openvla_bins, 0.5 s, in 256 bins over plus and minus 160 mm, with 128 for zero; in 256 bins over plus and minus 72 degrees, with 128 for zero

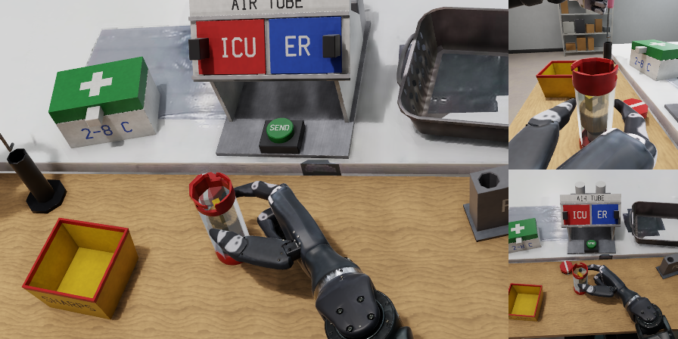R -37 51 813, -92 -2 40, 27 -77 57, 41, tips 8 88 167, 8 148 177, -5 102 119, -25 104 120, -43 106 119. L -320 -97 831, 98 -10 15, -17 -74 66, 15, tips -17 91 164, -18 134 174, -2 100 118, 18 103 120, 36 106 119. Camera 693, -22 -61 -76

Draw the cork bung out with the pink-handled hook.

128 127 128 127 124 123 0 128 128 128 128 128 128 128 128 128 128 128 128 128 128 128 140 124 126 129 132 123 0 128 128 128 128 128 128 128 128 128 128 128 128 128 128 128
